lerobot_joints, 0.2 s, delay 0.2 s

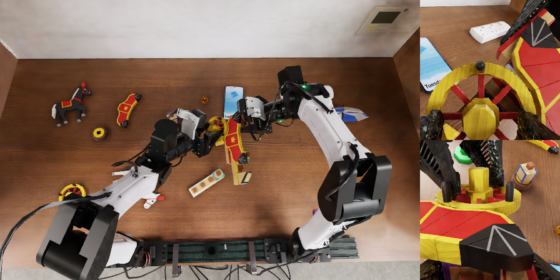R joints 6 104 85 -58 -51 -86, 361 -77 179, 5 79 -62, 99 6 15, 47. L joints -24 87 36 28 28 -10, 344 6 163, 54 -77 -33, -69 -64 35, 57. Camera 14 29 860, 39 -2 -92, -2 -100 1
{"right_j1.pos": 6.1, "right_j2.pos": 104.4, "right_j3.pos": 84.8, "right_j4.pos": -58.2, "right_j5.pos": -51.0, "right_j6.pos": -85.9, "right_grip.pos": 50, "left_j1.pos": -24.5, "left_j2.pos": 86.7, "left_j3.pos": 36.5, "left_j4.pos": 28.2, "left_j5.pos": 28.5, "left_j6.pos": -10.2, "left_grip.pos": 60}

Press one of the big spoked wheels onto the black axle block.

{"right_j1.pos": 5.7, "right_j2.pos": 104.5, "right_j3.pos": 85.0, "right_j4.pos": -57.7, "right_j5.pos": -50.7, "right_j6.pos": -85.8, "right_grip.pos": 1, "left_j1.pos": -15.2, "left_j2.pos": 79.2, "left_j3.pos": 44.0, "left_j4.pos": 6.1, "left_j5.pos": 33.0, "left_j6.pos": -1.8, "left_grip.pos": 86}
